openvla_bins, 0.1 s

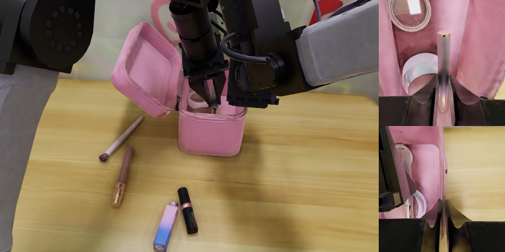R 102 -54 586, 8 -13 99, 99 8 -7, 5. L 46 -56 632, 25 54 80, 97 -18 -18, 13. Camera 458, 1 -74 -67

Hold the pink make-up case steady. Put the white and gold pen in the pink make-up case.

128 128 128 128 128 128 0 130 128 129 130 128 127 0
